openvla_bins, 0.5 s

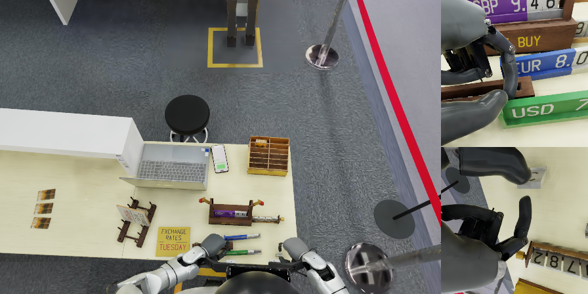R 262 467 1259, -34 46 82, -4 -88 47, 20, tips 66 97 113, 64 118 141, 46 91 76, 21 106 83, 1 113 79. L 27 465 1272, 45 51 73, -39 85 -35, 0, tips 58 -117 75, 55 -127 120, 32 -104 59, 13 -114 66, -8 -116 61. Camera 1385, 0 -47 -88

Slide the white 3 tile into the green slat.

129 134 138 128 125 127 63 128 128 128 128 128 128 128 128 128 128 128 128 128 128 128 128 128 128 128 128 128 0 128 128 128 128 128 128 128 128 128 128 128 128 128 128 128
